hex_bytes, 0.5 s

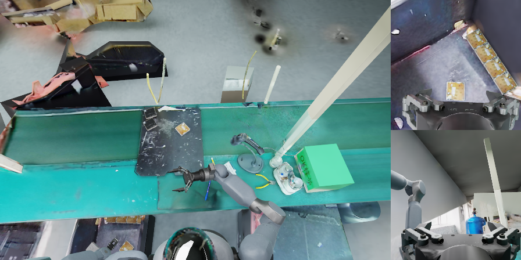R -149 1091 293, -92 -29 -26, -30 12 95, 102. L -544 1469 -18, -22 96 16, 58 0 82, 102. Camera 1329, -1 88 48, 100 1 0

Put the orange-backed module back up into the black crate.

8008008008008008000197F98027FE800800800019
